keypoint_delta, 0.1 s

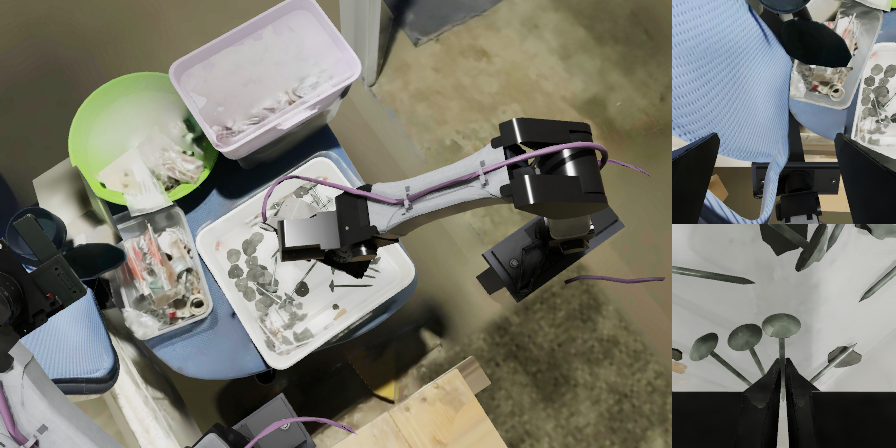R 29 1001 184, -14 99 6, 38 0 93, 3. L -343 706 84, -25 89 38, 83 -1 56, 87. Camera 1022, 0 97 24, 100 0 0

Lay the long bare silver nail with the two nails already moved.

R500500500495500488505500512 L500500500
